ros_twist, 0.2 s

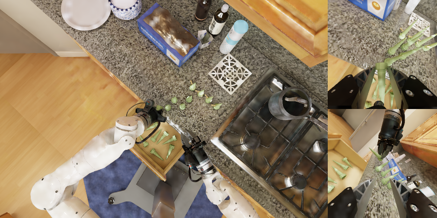R 462 165 66, 48 86 -16, 59 -19 78, 39. L 493 333 65, 54 -13 -83, 16 -95 26, 30. Camera 397 250 952, 13 7 -99, 51 -86 0

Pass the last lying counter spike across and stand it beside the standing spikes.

right_twist: {linear: {x: -0.099, y: -0.060, z: 0.023}, angular: {x: -0.20, y: -0.79, z: 0.66}}
right_gripper: {position: 0.039}
left_twist: {linear: {x: -0.106, y: -0.227, z: -0.004}, angular: {x: -0.55, y: 0.26, z: 0.46}}
left_gripper: {position: 0.000}
